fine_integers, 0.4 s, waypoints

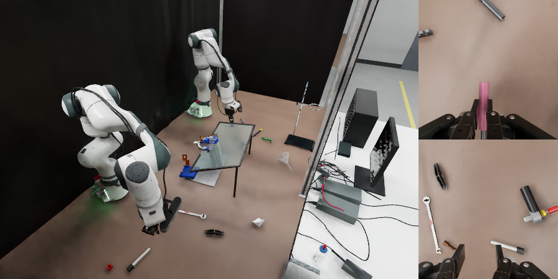R 522 -719 299, -5 15 -99, 9 -98 -15, 45. L 350 360 102, 15 12 -98, 53 -85 -2, 13. Camera 954 -1103 1122, -39 70 -60, 88 48 0
52155,-71936,29885,-29867,-1326,585,4462,34991,36026,10248,-29398,-8476,-2768,1305

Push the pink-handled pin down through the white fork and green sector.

50643,-65232,31707,-28868,-1222,456,4433,34963,33809,16522,-30089,-5566,-3350,1
